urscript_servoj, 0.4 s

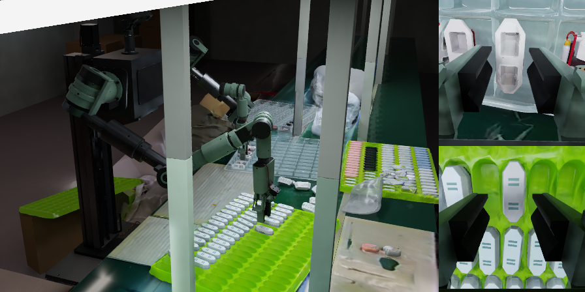R joints 153 -82 -84 -60 12 120 21, 588 -281 78, 3 3 -100, -17 -98 -3, 34. L joints 45 74 -40 -117 -56 128 -92, 326 341 36, -2 24 -97, 6 -97 -24, 29. Camera 938 -1677 846, -32 88 -34, 94 34 0
servoj([2.6752, -1.4359, -1.4680, -1.0469, 0.2063, 2.0986, 0.3672]) # right
rq_move(140) # right
servoj([0.7920, 1.2908, -0.6947, -2.0417, -0.9742, 2.2385, -1.5989]) # left
rq_move(157) # left

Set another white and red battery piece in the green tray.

servoj([2.6724, -1.4368, -1.4678, -1.0435, 0.2043, 2.0976, 0.3715]) # right
rq_move(134) # right
servoj([0.7801, 1.2978, -0.7044, -2.0481, -0.9912, 2.2586, -1.6128]) # left
rq_move(158) # left
